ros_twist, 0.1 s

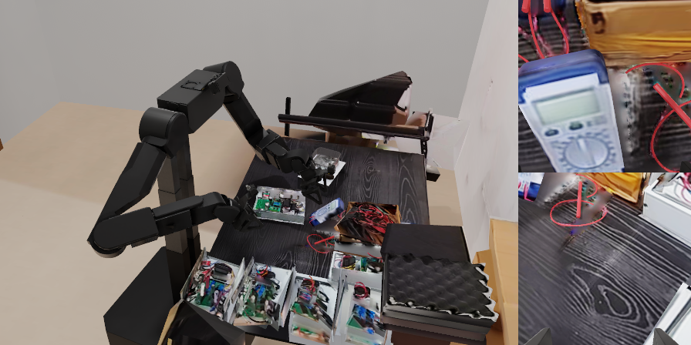R 417 -183 239, 55 56 -62, 71 -70 0, 49. L 543 144 149, 55 3 -83, 6 -100 1, 79. Base. Camera 883 -1284 1244, -32 76 -56, 92 38 0

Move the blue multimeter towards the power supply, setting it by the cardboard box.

right_twist: {linear: {x: 0.000, y: 0.000, z: 0.000}, angular: {x: 0.00, y: 0.00, z: 0.00}}
right_gripper: {position: 0.050}
left_twist: {linear: {x: -0.073, y: -0.023, z: -0.001}, angular: {x: 0.09, y: -0.16, z: -0.02}}
left_gripper: {position: 0.080}
cmd_vel: {linear: {x: 0.000, y: 0.000}, angular: {z: 0.00}}
